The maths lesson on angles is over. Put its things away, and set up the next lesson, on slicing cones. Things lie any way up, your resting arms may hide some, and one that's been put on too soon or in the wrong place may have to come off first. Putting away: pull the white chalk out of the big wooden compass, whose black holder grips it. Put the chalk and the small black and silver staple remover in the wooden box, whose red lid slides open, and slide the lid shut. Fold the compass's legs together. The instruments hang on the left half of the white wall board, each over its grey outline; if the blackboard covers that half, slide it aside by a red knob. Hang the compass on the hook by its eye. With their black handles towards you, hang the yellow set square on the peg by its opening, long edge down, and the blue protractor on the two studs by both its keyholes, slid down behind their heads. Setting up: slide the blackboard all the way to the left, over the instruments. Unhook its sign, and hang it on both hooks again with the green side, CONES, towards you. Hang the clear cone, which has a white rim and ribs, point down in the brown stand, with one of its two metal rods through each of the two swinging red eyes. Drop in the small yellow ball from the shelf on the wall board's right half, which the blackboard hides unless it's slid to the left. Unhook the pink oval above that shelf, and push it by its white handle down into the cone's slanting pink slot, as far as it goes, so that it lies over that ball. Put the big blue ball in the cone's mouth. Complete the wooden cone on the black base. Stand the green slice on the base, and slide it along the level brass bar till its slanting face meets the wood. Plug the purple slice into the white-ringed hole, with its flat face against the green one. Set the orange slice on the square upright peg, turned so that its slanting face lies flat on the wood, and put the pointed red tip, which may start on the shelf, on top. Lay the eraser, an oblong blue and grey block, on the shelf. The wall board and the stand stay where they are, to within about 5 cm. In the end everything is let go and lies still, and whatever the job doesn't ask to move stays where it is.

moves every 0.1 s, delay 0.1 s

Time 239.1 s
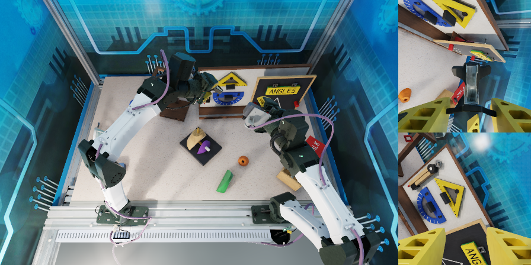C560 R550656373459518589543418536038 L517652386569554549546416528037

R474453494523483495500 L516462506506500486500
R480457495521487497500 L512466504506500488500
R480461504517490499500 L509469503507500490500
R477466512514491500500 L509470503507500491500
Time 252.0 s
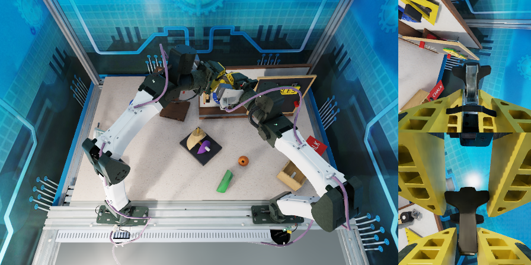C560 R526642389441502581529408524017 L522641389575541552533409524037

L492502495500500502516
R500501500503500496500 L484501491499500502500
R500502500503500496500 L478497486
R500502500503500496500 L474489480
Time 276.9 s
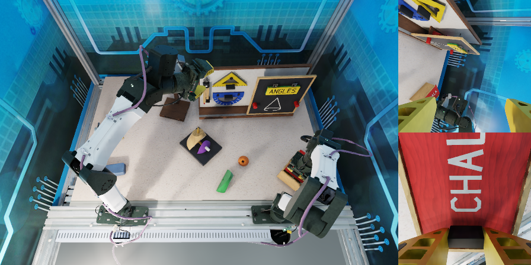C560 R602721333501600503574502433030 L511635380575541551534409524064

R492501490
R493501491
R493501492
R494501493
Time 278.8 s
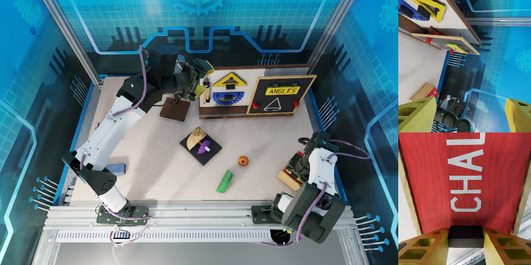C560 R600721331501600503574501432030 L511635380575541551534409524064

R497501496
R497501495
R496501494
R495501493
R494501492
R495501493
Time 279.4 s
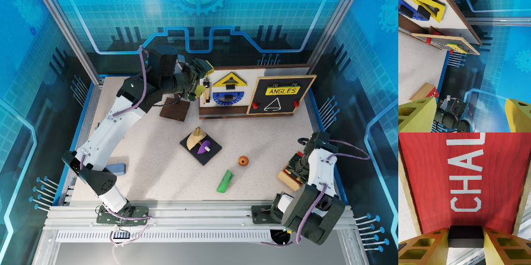C560 R600721331502600504574501433030 L511635380575541551534409524064

R496501493498499501500
R496501494497499502500
R496501494497499502500
R496501494497499502500
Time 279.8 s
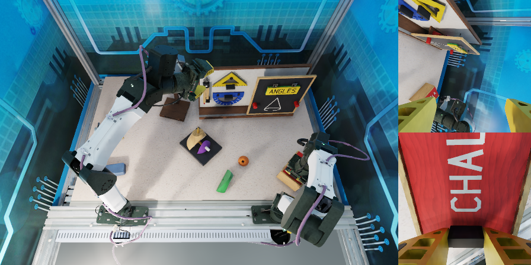C560 R600721331502600504574501433030 L511635380575541551534409524064

R496501494497499502500
R496501494497499502500
R496501494497499502500
R496501494497499502500
R496501494497499502500
R497501494497499502500
R497501494497499502500
R495501492496499502525
R494501490495499503525
R498491496498500502515
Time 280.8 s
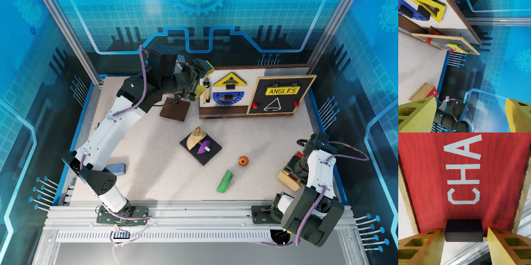C560 R598721329500600502575501433047 L511635380575541551534409524064

R503482500
R507472508503500498500
R512463518507500496500
R516462528512498494500
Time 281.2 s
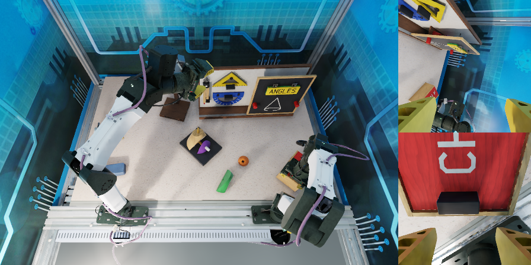C560 R596720324496600493575499434055 L511635380575541551534409524064

R518466531514497493500
R520473544521494492495
R522477557527491491495
R526479571532487489491
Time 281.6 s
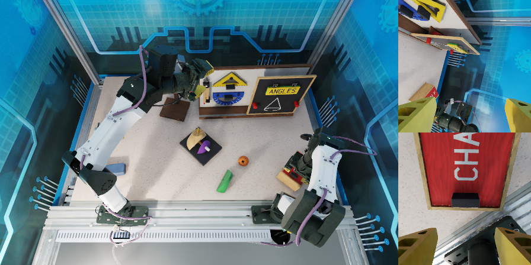C560 R598712328499600499578501437052 L511635380575541551534409524064

R529478584536483487491
R532474593541479485495
R533469600544477484500
R535464603548476482500
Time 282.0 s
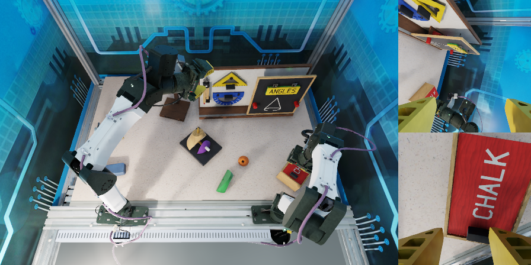C560 R601712341502598518586508450042 L511635380575541551534409524064

R536460604549476481500
R535457602550476480500
R534456598550476480500
R533457592548478481500
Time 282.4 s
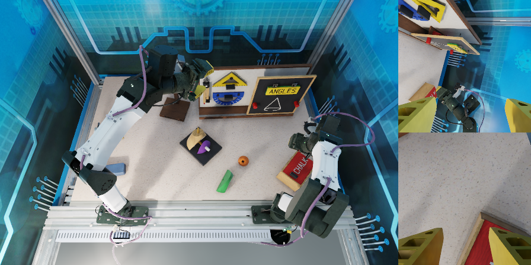C560 R606710362502587549596512474042 L511635380575541551534409524064

R532456588546479482500
R530457578541482484500
R528458568538484485500
R526457557534488486500
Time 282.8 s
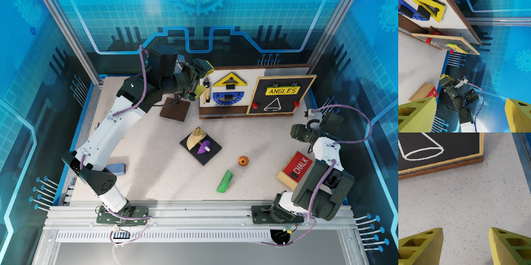C560 R611710380497572569599511493042 L511635380575541551534409524064

R525456550531491486500
R520462549526493488500
R517470551523494489500
R515472548520495490500
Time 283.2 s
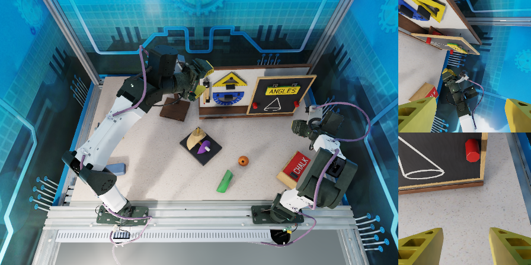C560 R614712388494564577600509501042 L511635380575541551534409524064

R514467546520496491500
R514457542521497490500
R515453537521498490500
R515454533520498490500
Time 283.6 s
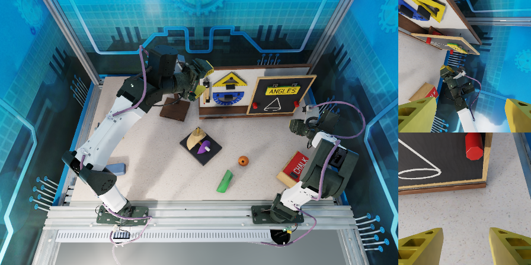C560 R613716392492564576600509503042 L511635380575541551534409524064

R515456531519498491500
R515457530519499491500
R515457530519499491500
R515457530519499491500
R515458530519498492500
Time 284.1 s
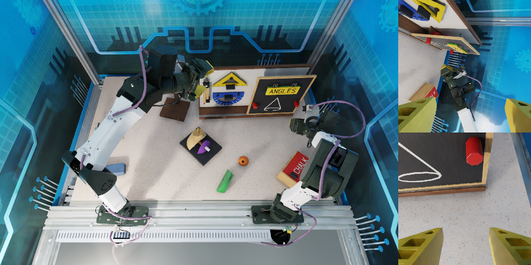C560 R614715393492563577600509503042 L511635380575541551534409524064

R515458529518498492500
R515458529518499492500
R515458529518499492500
R515459529518499492500
R514459529518498492500
R514459529518498492500
R514459529518498492500
R514459529518499492500
R515459529518499492500
R513462526517499492500
R511466523516498493500
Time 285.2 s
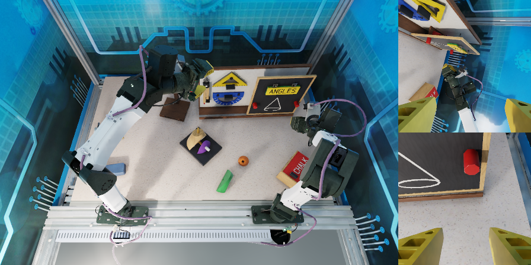C560 R614713395493561579600507504042 L511635380575541551534409524064

R511467522515499493500
R511467522515498493500
R511468522515499493500
R511467522515499493500
R511468522515499494500
R511468522515499494500
R511468522515498493500
R511468522515499493500
R511468522515499493500
R511467522515499494500
R511468522515499494500
R510468522515498494500
R510468522515498494500
R510468522515499493500
R511468522515499493500
R511468522515499493500
R511468521514499493500
R511468521514499494500
R511468521514499494500
R510468521514499494500
R511468521514499494500
R510469521514499494500
R510469521514499494500
R510469521514499494500
R510469521514499494500
R511469521514499494500
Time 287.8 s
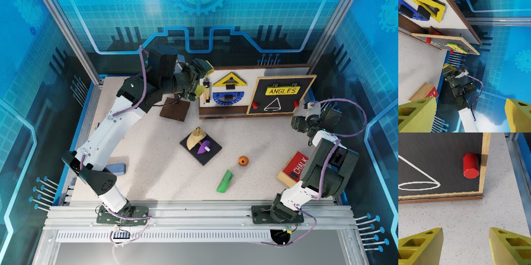C560 R615712395493560579600507504042 L511635380575541551534409524064

R510470520514499494500
R508475516512499495500
R507480512510499496500
R506482511509499496500
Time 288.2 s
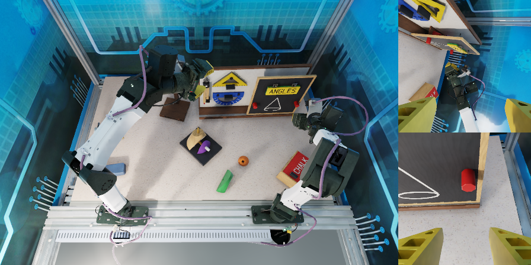C560 R616709398493557582600505505042 L511635380575541551534409524064

R507482511509500496500
R507482511509500496500
R507482511509500495500
R507482511509500496500
R507482511509500496500
R507482511509500496500
R507482511509500496500
R507482511509500495500
R507483510508500496500
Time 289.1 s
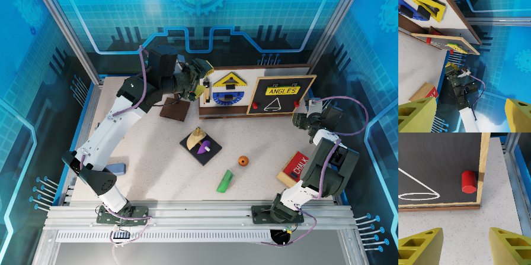C560 R616709398493556583600504505042 L511635380575541551534409524064

R506486509507500497500
R505488508506500497500
R505489507506500497500
R504490506505500498500
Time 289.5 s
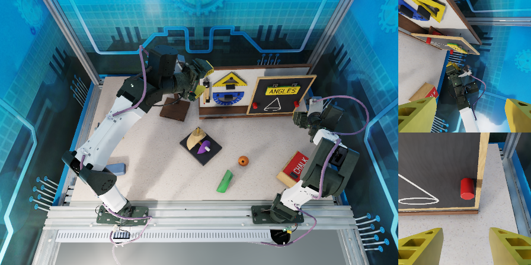C560 R616707399494554584600503505042 L511635380575541551534409524064

R504490506505500498500
R504490505505500498500
R504491505505500498500
R504491505505500498500
R505491505505501498500
R505491505504501498500
R505491505504501498500
